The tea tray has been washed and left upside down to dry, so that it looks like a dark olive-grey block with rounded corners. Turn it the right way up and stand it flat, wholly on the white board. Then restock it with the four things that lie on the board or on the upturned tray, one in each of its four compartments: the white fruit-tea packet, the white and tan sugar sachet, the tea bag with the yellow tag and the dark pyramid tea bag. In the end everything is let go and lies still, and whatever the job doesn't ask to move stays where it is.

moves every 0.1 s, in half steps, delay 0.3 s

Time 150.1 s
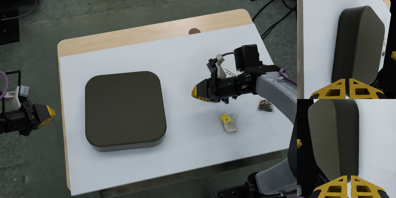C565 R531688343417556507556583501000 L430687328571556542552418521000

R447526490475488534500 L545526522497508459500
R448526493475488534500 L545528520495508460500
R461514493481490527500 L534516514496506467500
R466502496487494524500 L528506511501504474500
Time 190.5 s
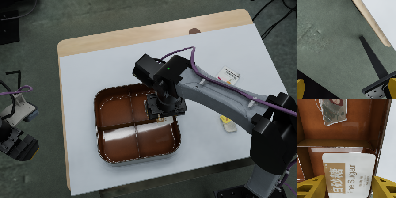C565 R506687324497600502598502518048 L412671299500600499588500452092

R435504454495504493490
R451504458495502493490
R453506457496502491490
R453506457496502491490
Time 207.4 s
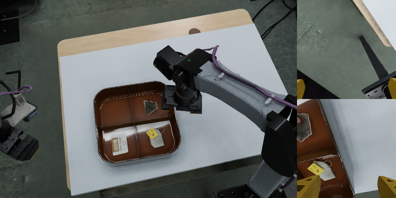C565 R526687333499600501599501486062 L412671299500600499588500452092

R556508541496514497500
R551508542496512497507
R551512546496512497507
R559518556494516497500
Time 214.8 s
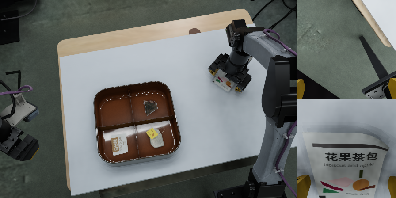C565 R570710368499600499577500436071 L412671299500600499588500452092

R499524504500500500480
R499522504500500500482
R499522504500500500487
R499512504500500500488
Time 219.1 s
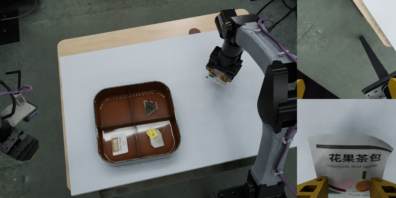C565 R556696366500600500585500447041 L412671299500600499588500452092

R438462472502486502490
R436458472503486505490
R423456468503484505490
R434460472503486505490
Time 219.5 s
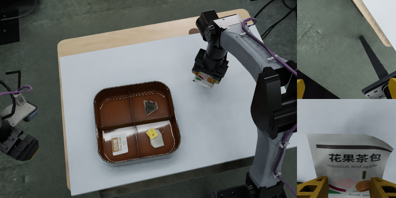C565 R546693362500600499589500455041 L412671299500600499588500452092

R432464471503486505490
R432470469503486505490
R421474467501484504490
R434478470501486504490
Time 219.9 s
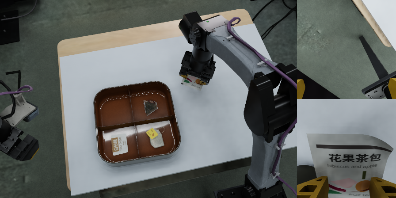C565 R535690359500600501593500464041 L412671299500600499588500452092

R432484471502486502490
R432494469498486502490
R421498467498484502490
R434504472496486499490
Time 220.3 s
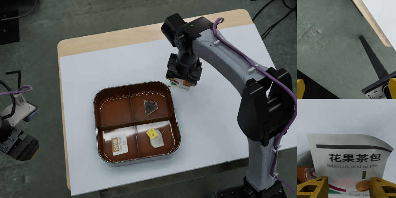C565 R524687355498600503596503472041 L412671299500600499588500452092

R437514468494486499490
R437516468492486497490
R423514468494482497490
R434514470494484499490
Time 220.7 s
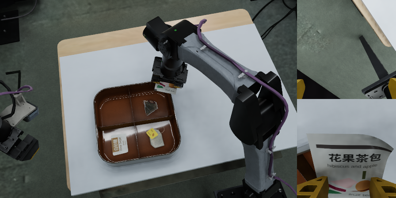C565 R511685351496600505598505482041 L412671299500600499588500452092

R437514468494484497490
R437514468494486497490
R423514468496482497490
R441516469494486497490
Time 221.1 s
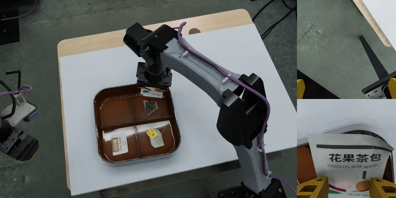C565 R500685347495600505599505491041 L412671299500600499588500452092

R442516463495484495490
R441516467493484495490
R427516466495482495490
R443518467495484495490
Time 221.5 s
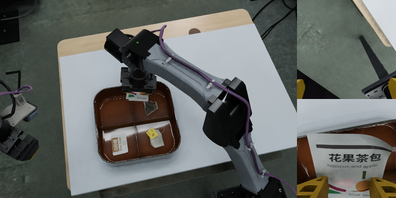C565 R487685344493600506600507500041 L412671299500600499588500452092

R450538460495482493490
R454550461497480495490
R448556472498480498490
R459576480498484498490
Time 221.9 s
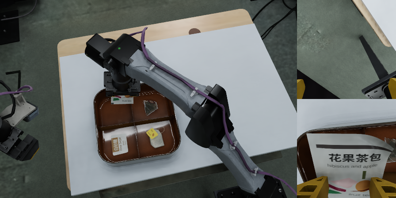C565 R477686340492600506599508508041 L412671299500600499588500452092

R469592492497486495490
R484582499497490495490
R487584504498492498490
R492586501498494498490
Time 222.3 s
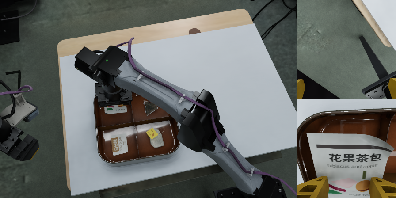C565 R472694336494600504599505514041 L412671299500600499588500452092

R492578501500494500490
R487560504502494502490
R487540506503494505514
R487528504501494504514
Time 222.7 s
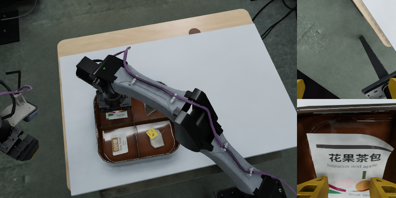C565 R473704336497600502599503514041 L412671299500600499588500452092

R494522501500494502511
R496516499
R496496497
R496476497
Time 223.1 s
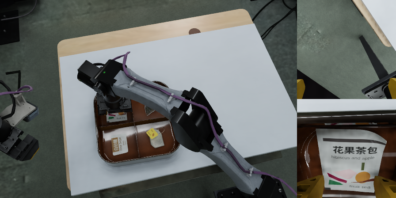C565 R471706337495600503599505515053 L412671299500600499588500452092

R496440497502494502500
R501416496503494505500
R518410491502498502500
R530404489502500502500
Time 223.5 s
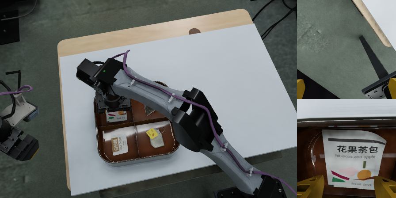C565 R470701338492600505599507515053 L412671299500600499588500452092

R556410492500504500500
R572412495500508500500
R586424499498512498500
R595442505498514498513
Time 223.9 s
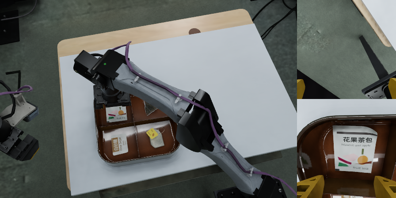C565 R471692337492599505599508515053 L412671299500600499588500452092

R597460505498514498513
R593466503498514500507
R582462509503514505516
R569460511507512507516
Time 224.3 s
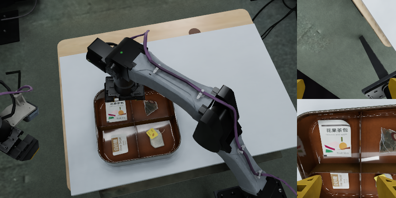C565 R488682337495600504600504507065 L412671299500600499588500452092

R559464509507510507509
R545470508507508507500
R537478509505506507513
R531482508505506505513
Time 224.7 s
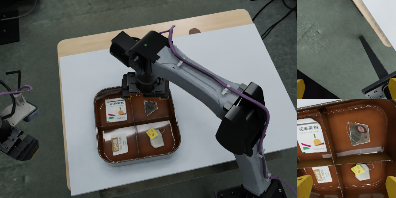C565 R500677338495600504600505499081 L412671299500600499588500452092

R528484505503504505507
R524484504505502505500
R522484504505502505500
R522484502505502505500
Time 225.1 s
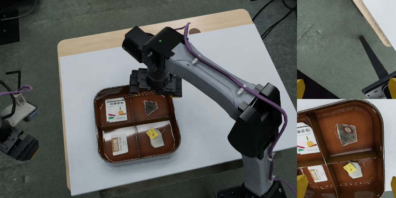C565 R505675339495600505600505495092 L412671299500600499588500452092

R520484504505502505500
R520484504503500505500
R515486505503500505500
R512488502
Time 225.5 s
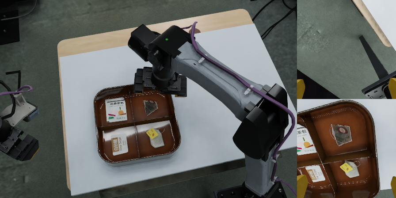C565 R508674339495600505600505493092 L412671299500600499588500452092

R508490499
R507490497503496505500
R507490497503496505500
R507490497503496505500
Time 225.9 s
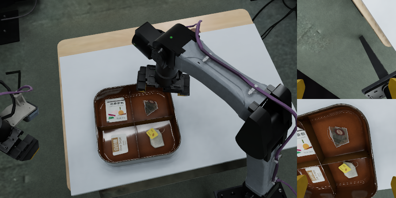C565 R509674340495600505600505492092 L412671299500600499588500452092

R502490500503498505500
R498496502
R496502501
R496504499
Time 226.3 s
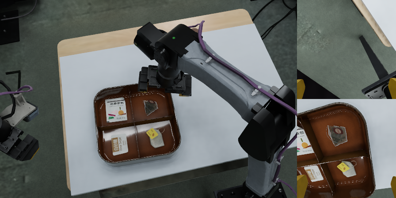C565 R510672339494600506600506493092 L412671299500600499588500452092

hold
hold
hold
hold
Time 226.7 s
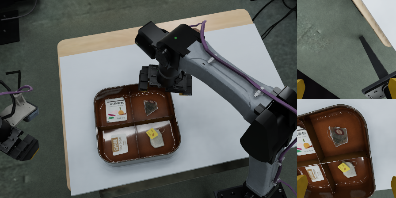C565 R510672339493600507600507493092 L412671299500600499588500452092

hold
hold
hold
hold
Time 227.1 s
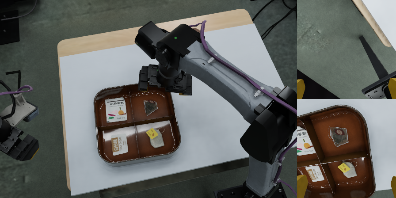C565 R510672339493600507599507493092 L412671299500600499588500452092

hold
hold
hold
hold
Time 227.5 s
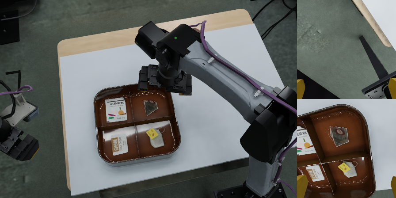C565 R510672339493600507599508493092 L412671299500600499588500452092

hold
hold
hold
hold
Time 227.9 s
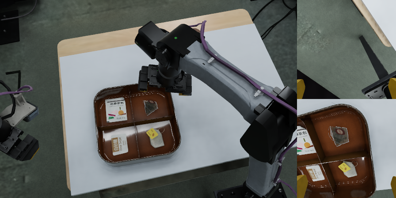C565 R510672339493600507599508493092 L412671299500600499588500452092

done
